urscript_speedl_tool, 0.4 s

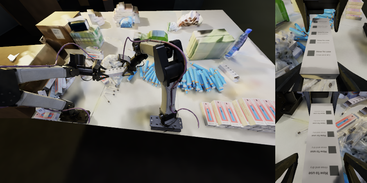R -124 470 467, -79 60 -15, -17 2 98, 76. L -238 474 449, 91 38 15, 17 -2 -98, 49. Camera 656, -4 85 53, 100 5 0

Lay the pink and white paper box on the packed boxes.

speedl(in_tool([0.000, 0.000, 0.002, 0.00, 0.00, 0.00]), a=5) # right
rq_move(39) # right
speedl(in_tool([0.000, 0.000, 0.000, 0.00, 0.00, 0.00]), a=5) # left
rq_move(119) # left
